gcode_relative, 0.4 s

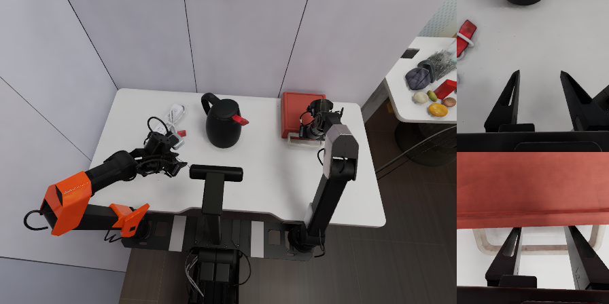R 402 -344 49, 33 -2 -94, -6 -100 0, 45. L 208 159 148, 49 -41 -77, -64 -77 0, 47. Camera -181 -24 961, 47 2 -88, 7 -100 2

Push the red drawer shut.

T1 G91 G1 X-40.1 Y2.9 Z43.9 A0.0 B0.0 C0.0 S45.4
T2 G91 G1 X0.0 Y0.0 Z0.0 A0.0 B0.0 C0.0 S49.6
